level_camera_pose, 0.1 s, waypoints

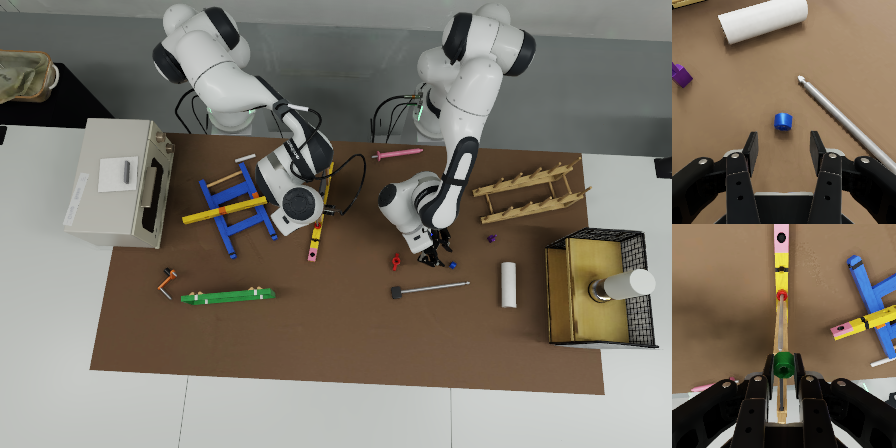R -68 1223 391, 4 96 27, -99 0 17, 21. L 339 1400 285, 61 71 -37, -52 0 -86, 51. Camera 1449, 0 96 27, 100 0 0
R483806348504596527401500517021 L585850321561571463448500414051

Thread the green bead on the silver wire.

R484807348504597526401499516000 L585850321561571464448500414051
